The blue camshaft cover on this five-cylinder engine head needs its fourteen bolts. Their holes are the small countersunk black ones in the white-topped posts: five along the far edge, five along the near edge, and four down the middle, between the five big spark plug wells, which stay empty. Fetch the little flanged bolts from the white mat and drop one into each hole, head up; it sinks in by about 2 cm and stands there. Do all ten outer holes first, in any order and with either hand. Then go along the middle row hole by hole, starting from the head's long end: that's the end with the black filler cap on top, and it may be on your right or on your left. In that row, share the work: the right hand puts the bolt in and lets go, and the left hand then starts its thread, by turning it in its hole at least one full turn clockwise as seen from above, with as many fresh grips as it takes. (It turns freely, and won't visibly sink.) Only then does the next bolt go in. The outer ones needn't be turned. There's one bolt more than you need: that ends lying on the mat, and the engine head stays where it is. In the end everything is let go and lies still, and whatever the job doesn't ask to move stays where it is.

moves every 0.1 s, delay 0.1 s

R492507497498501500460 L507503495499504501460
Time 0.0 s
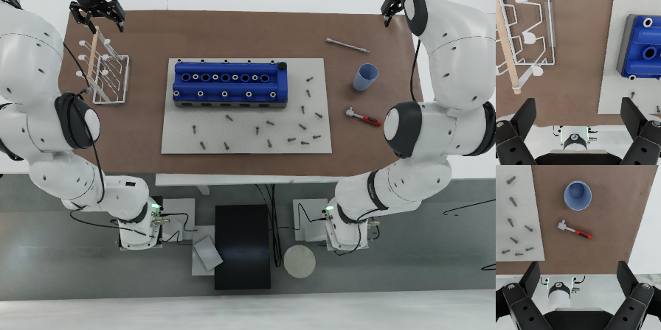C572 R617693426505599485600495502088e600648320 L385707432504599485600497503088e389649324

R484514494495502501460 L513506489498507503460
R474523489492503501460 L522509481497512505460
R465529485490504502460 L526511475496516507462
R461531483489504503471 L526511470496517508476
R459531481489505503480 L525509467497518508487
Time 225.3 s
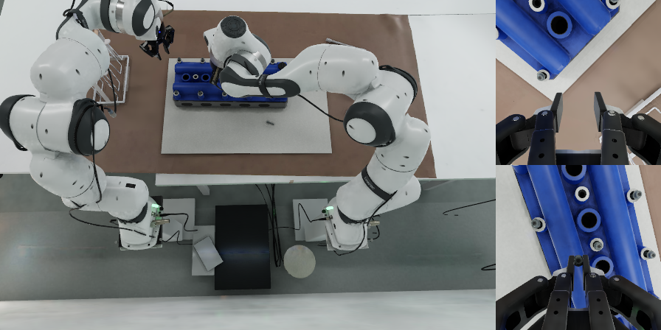C572 R465751420473595517532492594012e576660341 L417743440495600499429496429037e394650325

R460489514500505515490 L475498500502479497500
R465488512500504514490 L480498499502481497500
R470489510500504512490 L483499499502483497500
R475488509501503511490 L486499499502485497500
R478487507501503510490 L489499499502487496500
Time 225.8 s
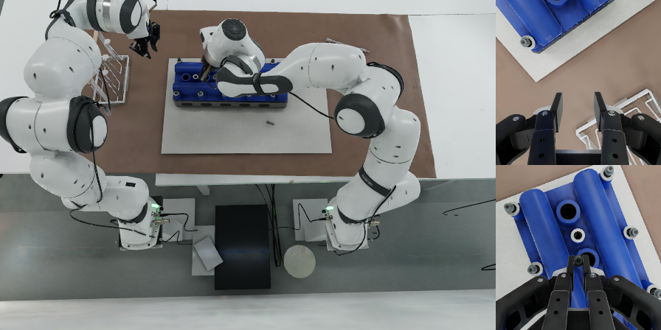C572 R454754426460590519538498592012e573666347 L406743441495600498445496416037e392650325

R483485505501502508490 L493499499502489496500
R486485504501502506490 L495499499502491496500
R488485503501502506490 L496499499502491496500
R489485503501502506490 L497500499502492496500
R491485502501501505490 L498500499502493496500
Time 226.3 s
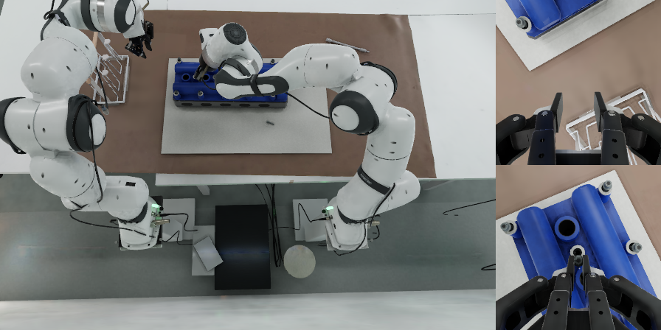C572 R449756428454587520541501591012e572668350 L402743442495600498452496412037e392650325

R493486502501501504490 L499500499502494497500
R494486502501500503490 L499500499502495497500
R494485501 L500500499502495497500
R495484501 L500500499502496497500
R495483500 L501500499502496497500
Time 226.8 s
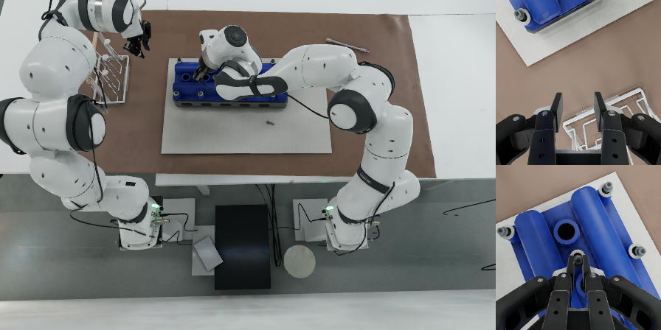C572 R448758428452586520542502591012e571670352 L400743442496600498455496411037e392650326

R496483500 L502500499502496497500
R496482500 L502500499502497497500
R497482500 L503500499502497497500
R497482500 L503500499502497497500
R498483500 L502499499502498497500
R500486499 L502499499
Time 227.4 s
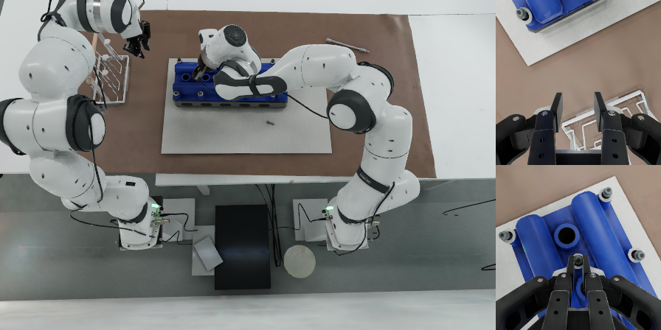C572 R446756429451585521542502591012e570670352 L400743442498600499458498409037e391650325

R502490497
R503494497
R504498497
R504502496
R504504496
